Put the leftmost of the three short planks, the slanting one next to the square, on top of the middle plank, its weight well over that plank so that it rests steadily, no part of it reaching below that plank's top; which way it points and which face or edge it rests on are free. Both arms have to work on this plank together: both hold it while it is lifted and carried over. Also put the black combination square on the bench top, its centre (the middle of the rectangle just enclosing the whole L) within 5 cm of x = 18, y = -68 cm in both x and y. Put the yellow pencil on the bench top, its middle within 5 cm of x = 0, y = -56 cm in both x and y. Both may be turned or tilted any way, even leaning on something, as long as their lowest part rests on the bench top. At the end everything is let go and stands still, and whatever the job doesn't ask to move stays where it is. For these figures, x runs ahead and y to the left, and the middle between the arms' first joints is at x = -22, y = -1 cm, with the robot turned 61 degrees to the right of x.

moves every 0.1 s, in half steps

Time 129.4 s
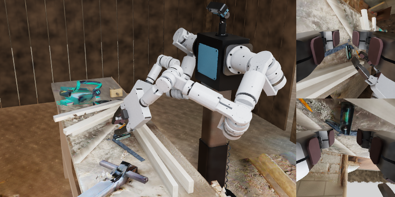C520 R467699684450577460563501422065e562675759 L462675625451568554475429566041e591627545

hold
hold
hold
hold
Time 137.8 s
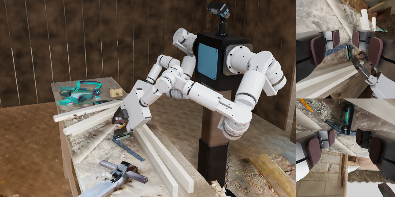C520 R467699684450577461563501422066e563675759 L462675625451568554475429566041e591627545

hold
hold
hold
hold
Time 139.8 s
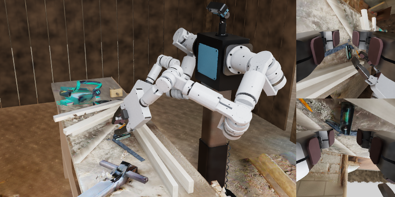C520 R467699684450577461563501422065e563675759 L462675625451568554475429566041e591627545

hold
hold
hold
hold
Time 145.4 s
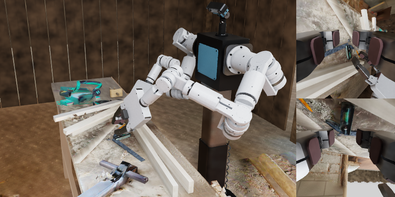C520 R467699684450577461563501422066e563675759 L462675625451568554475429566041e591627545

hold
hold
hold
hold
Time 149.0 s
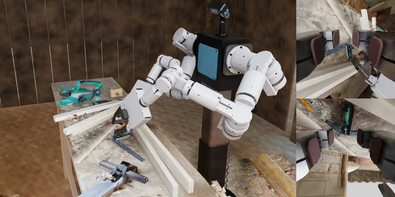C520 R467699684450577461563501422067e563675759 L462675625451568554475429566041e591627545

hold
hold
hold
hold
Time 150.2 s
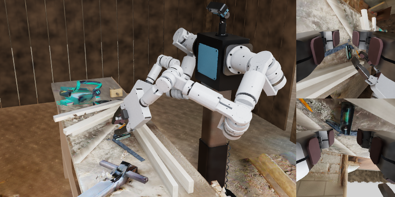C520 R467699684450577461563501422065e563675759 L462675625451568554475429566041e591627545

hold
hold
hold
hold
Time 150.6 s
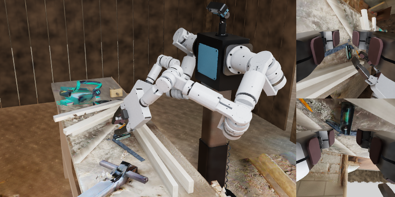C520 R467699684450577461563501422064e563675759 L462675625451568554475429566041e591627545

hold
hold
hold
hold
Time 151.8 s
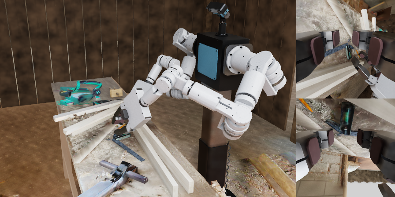C520 R467699684450577461563501422067e563675759 L462675625451568554475429566041e591627545

hold
hold
hold
hold
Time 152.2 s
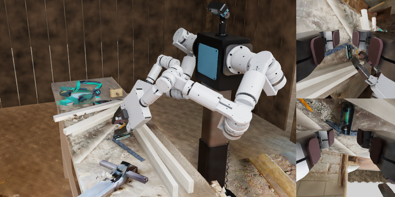C520 R467699684450577461563501422065e563675759 L462675625451568554475429566041e591627545

hold
hold
hold
hold
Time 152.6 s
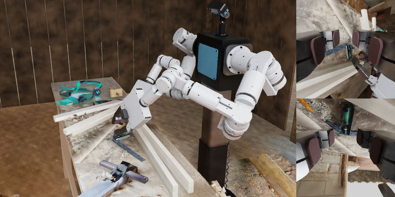C520 R467699684450577461563501422065e563675759 L462675625451568554475429566041e591627545

hold
hold
hold
hold
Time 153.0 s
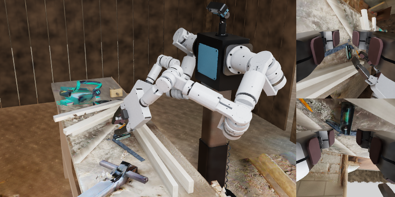C520 R467699684450577461563501422065e563675759 L462675625451568554475429566041e591627545

hold
hold
hold
hold
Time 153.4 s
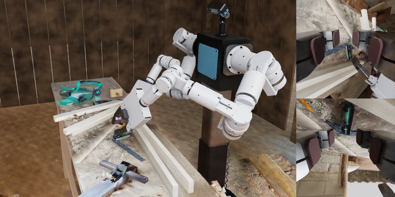C520 R467699684450577461563501422066e563675759 L462675625451568554475429566041e591627545

hold
hold
hold
hold
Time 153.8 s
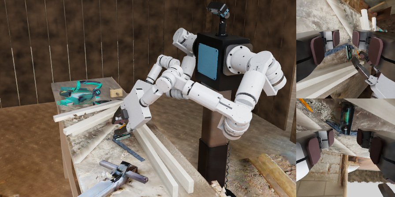C520 R467699684450577461563501422067e563675759 L462675625451568554475429566041e591627545

hold
hold
hold
hold
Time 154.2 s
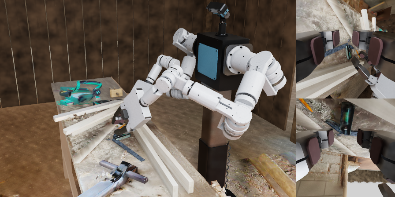C520 R467699684450577461563501422067e563675759 L462675625451568554475429566041e591627545

hold
hold
hold
hold
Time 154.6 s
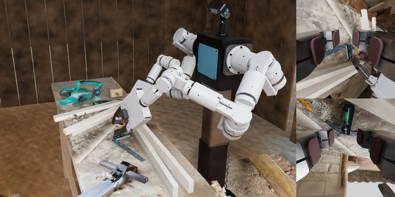C520 R467699684450577461563501422065e563675759 L462675625451568554475429566041e591627545

hold
hold
hold
R495514496
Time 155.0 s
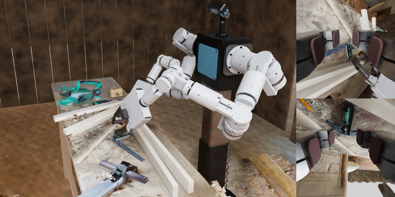C520 R467699683450577460563501422064e563675759 L462675625451568554475429566041e591627545

R492528493
R488542492
R487548489
R488546492503502499500
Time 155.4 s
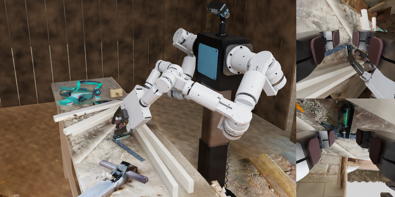C520 R465707680450577460563500422066e565676761 L462675625451568554475429566041e591627545

R488544492
R492530493
R495522496e513496494
R498510499501500498484e512494490
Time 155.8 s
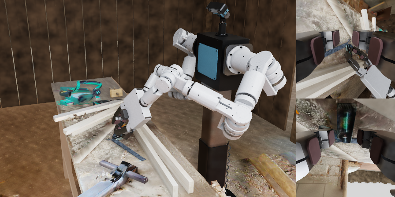C520 R462712680449577461562502422057e566677762 L462675625451568554475429566041e591627545

R503506499501500498481
R500504500502500501489
R500504500504500501493
R478504513503494503508
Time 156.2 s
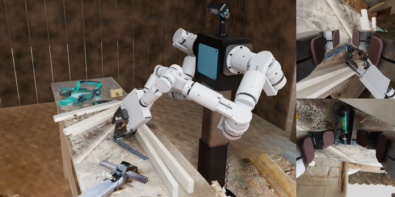C520 R462714680450578462563503422035e567677761 L462675625451568554475429566041e591627545

R455500526502490507500
R435500545502490507505
R500500500500500500500
R500500500500500500500
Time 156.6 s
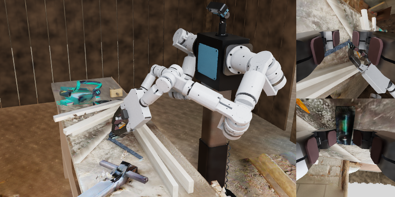C520 R458713682450577461565504425037e566676761 L462675625451568554475429566041e591627545

R480494503504488508500
R479500516499500502505
hold
hold
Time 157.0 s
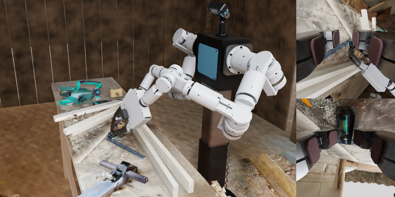C520 R455713683449576460568506427038e566676761 L462675625451568554475429566041e591627545

hold
hold
R494500506
R487500512
R473502522502498501500
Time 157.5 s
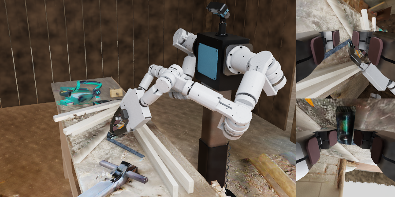C520 R453713685450576459568506427038e566676761 L462675625451568554475429566041e591627545

R463502531501496503500
R446500544
R436502556
R500500500
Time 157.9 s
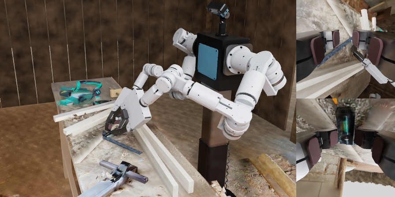C520 R445713691449576459569507428038e565674758 L462675625451568554475429566041e591627545

R500500500500500500500
R497500503
R490500509
hold
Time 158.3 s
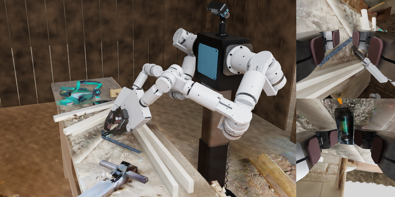C520 R445713692449576459569508428038e564674758 L462675625451568554475429566041e591627545

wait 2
R494498506498502499500
R485496512496504499500
R478498520495506496500
R474500525495508496500
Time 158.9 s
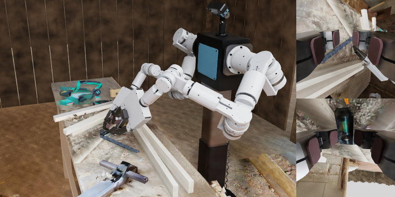C520 R442713695449576460567505426038e563673758 L462675625451568554475429566041e591627545

R473500529495508496500
R472500530497508497500
R475500529497508497500
R475498527496508499500
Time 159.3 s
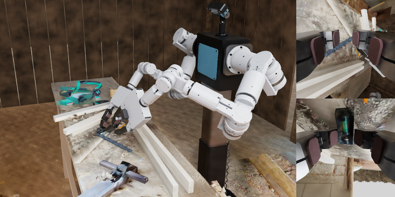C520 R436713700448576461562502422038e560672757 L462675625451568554475429566041e591627545

R483498519496516499500
R488500510497522497500
R492500499498524499500
R491500495500528500500
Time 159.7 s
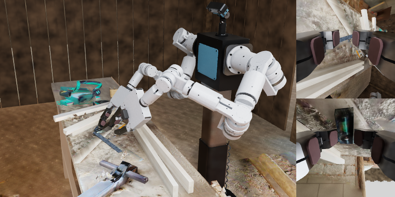C520 R433713704443576469547499412038e560673757 L462675625451568554475429566041e591627545

R491500490502526501500
R490500486500520500500
R485500478500516500500e472496501
R479498469502512501500e465492496
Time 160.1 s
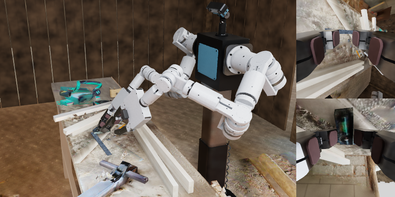C520 R431713699439576478533500406038e557672757 L462675625451568554475429566041e591627545

R476496462501506503500
R475496457
R473500450
R472500441e453472483
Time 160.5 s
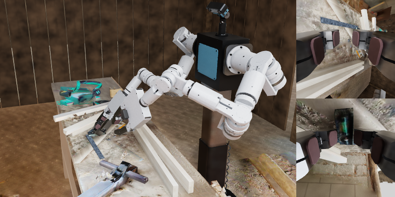C520 R425713690438576480531500405037e551668754 L462675625451568554475429566041e591627545

R471496439
R469498434
R500500500500500500500
R500500500
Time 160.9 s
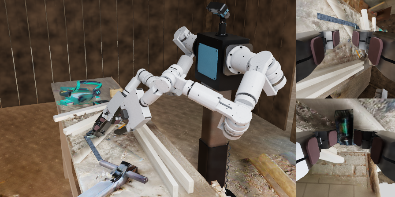C520 R424714688438576481531501405038e548667753 L462675625451568554475429566041e591627545

hold
hold
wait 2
R496498492
R492494482
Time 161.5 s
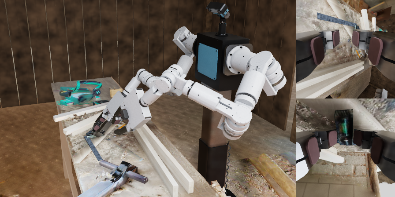C520 R424714688438576481531501405037e548667753 L462675625451568554475429566041e591627545

R490496473
R500500500
R500500500
R499508491
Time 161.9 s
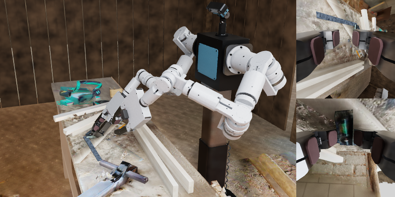C520 R423714686437576481531501405037e547667754 L462675625451568554475429566041e591627545

R503504503
R505502510
R501502503
hold
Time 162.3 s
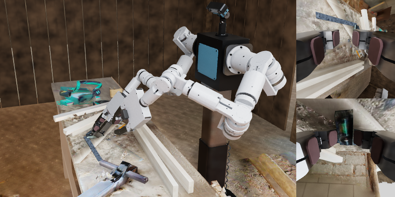C520 R424713686437576481531501405038e547667754 L462675625451568554475429566041e591627545

hold
R500498500501500498492
R500498500501500498492
R500496500500500500505
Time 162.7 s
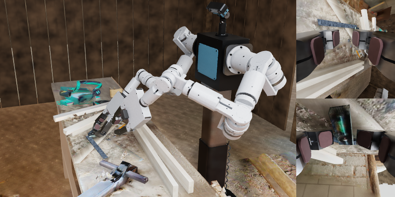C520 R424714687438576481531502405026e547666753 L462675625451568554475429566041e591627545

R501494498
R500492500
R500490500500500500505
R500490500
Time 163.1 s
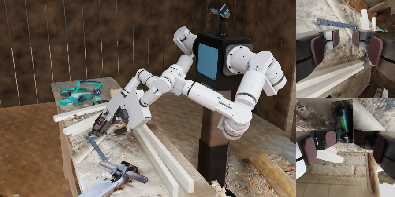C520 R424713687438576481531502405026e547666753 L462675625451568554475429566041e591627545

R500492500
R500494500
R500498500500500500505
hold
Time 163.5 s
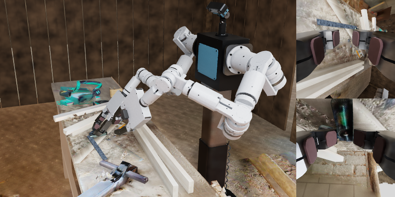C520 R424712687438576481531501405027e547666753 L462675625451568554475429566041e591627545

hold
hold
R496500492
R492500482
R485498469
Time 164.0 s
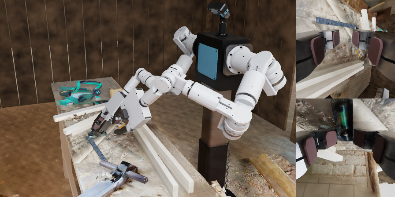C520 R422712685438576481530501405026e545665752 L462675625451568554475429566041e591627545

R480498461
R500500500500500500500
R500500500
R502496507
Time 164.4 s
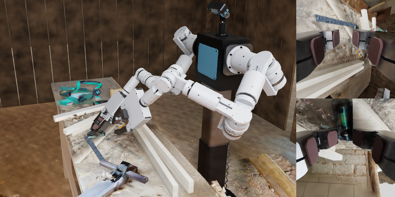C520 R422711685437576482530502405027e545664752 L462675625451568554475429566041e591627545

R504498508
hold
hold
hold
R503500503500500500522
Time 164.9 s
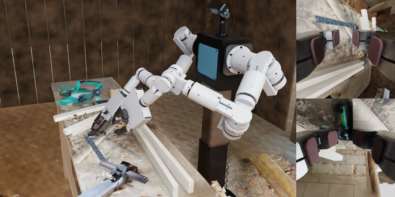C520 R423711686438576482530502405034e545665752 L462675625451568554475429566041e591627545

R507498505500500500522
R514500507500500500518
R518504509500500500513
R514506507
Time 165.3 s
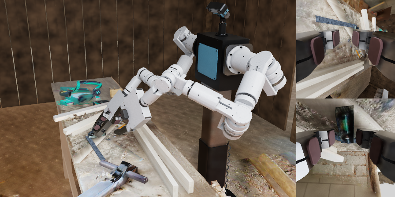C520 R426712688438576482530501405061e547666753 L462675625451568554475429566041e591627545

R509504503
R504502501
hold
hold
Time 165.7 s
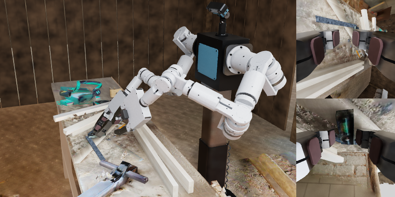C520 R426712688438576482530501405060e548667753 L462675625451568554475429566041e591627545

hold
hold
R500500500500500500505
hold
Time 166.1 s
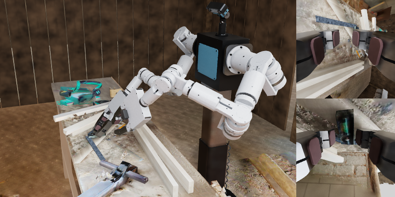C520 R426712688438576482530501405059e548667753 L462675625451568554475429566041e591627545

hold
hold
hold
hold
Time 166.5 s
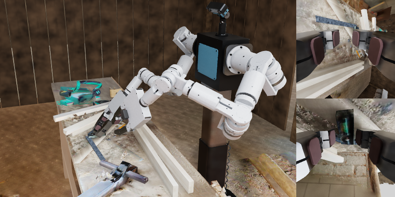C520 R426712688438576482530501405059e548667753 L462675625451568554475429566041e591627545

hold
hold
hold
hold
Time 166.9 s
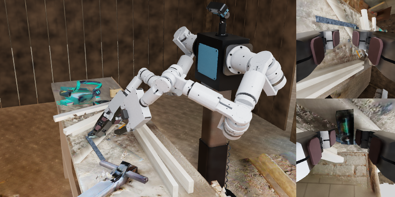C520 R426712688438576482530501405058e548667753 L462675625451568554475429566041e591627545

hold
R500500500500500500505
hold
hold
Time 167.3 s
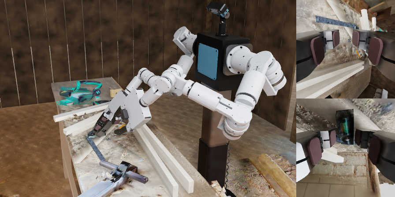C520 R426712688438576482530501405057e548667753 L462675625451568554475429566041e591627545

hold
hold
hold
hold
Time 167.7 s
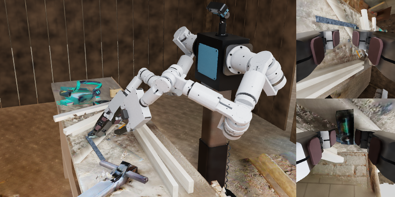C520 R426712688438576482530501405058e548667753 L462675625451568554475429566041e591627545

hold
hold
hold
hold
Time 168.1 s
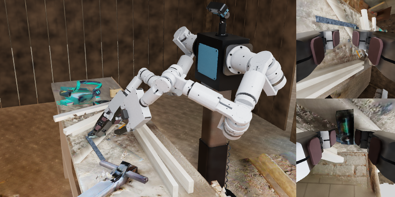C520 R426712688438576482530501405058e548667753 L462675625451568554475429566041e591627545

hold
hold
hold
hold
